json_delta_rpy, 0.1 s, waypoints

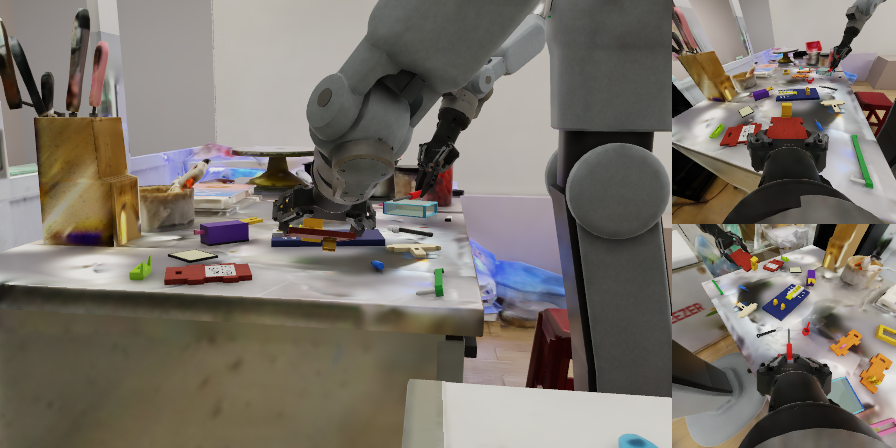R 307 -216 69, 35 45 -82, 79 -62 0, 14. L 427 274 70, 32 -78 -54, -95 -30 -11, 87. Camera 256 1110 236, 17 -97 -18, -99 -17 0

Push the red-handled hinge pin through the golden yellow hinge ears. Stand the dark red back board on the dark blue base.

{"right": {"position": {"x": 23.9, "y": 10.5, "z": 11.0}, "rotation": {"roll": -0.8, "pitch": -2.1, "yaw": 9.0}, "grip": 0.00}, "left": {"position": {"x": 4.8, "y": -25.3, "z": 23.4}, "rotation": {"roll": 5.7, "pitch": -5.5, "yaw": -3.3}, "grip": 0.46}}
